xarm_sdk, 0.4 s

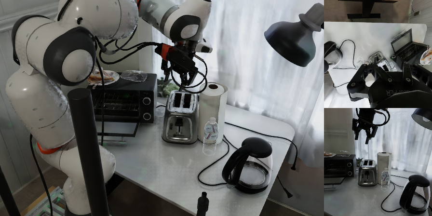R 454 -72 406, 2 27 -96, 10 96 27, 66. Camera -408 -518 923, 73 42 -54, 50 -87 0
arm.set_servo_cartesian([453.8, -72.3, 406.4, 164.4, -0.5, 174.1])
arm.set_gripper_position(638)

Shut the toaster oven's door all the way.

arm.set_servo_cartesian([436.7, 5.4, 273.2, 161.7, 12.2, 184.7])
arm.set_gripper_position(62)
